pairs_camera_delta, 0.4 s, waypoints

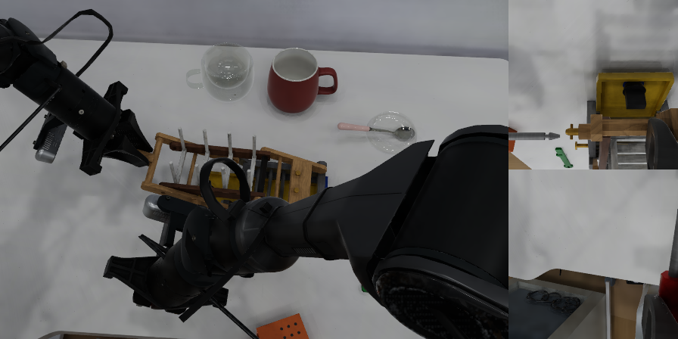R -132 161 611, -47 43 77, 87 34 34, 12. L -167 -23 704, 53 50 68, 11 -84 53, 14. Camera 694, 0 -54 -84

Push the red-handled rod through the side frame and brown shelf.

R: position x=-12 y=-10 z=+6 rotation rx=+0.5 ry=-0.8 rz=+0.6 grip=-12 | L: rotation rx=-0.1 ry=-0.1 rz=-0.1 grip=-2
